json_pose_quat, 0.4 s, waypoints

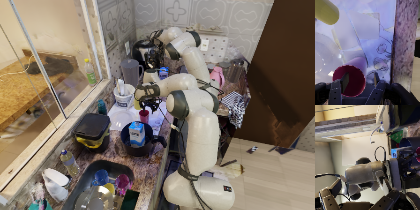R 407 -459 373, -1 100 0, -13 0 -99, 89. L 380 -280 125, 8 -1 -100, -100 0 -8, 58. Camera 72 623 1031, 19 -72 -66, -97 -26 0
{"right": {"position": [0.407, -0.459, 0.373], "rotation": [0.705, -0.706, 0.045, 0.049], "gripper": 0.089}, "left": {"position": [0.380, -0.280, 0.125], "rotation": [0.024, -0.707, 0.706, -0.032], "gripper": 0.058}}

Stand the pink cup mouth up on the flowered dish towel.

{"right": {"position": [0.407, -0.459, 0.372], "rotation": [0.704, -0.707, 0.045, 0.049]}, "left": {"position": [0.378, -0.273, 0.176], "rotation": [0.026, -0.707, 0.706, -0.027]}}
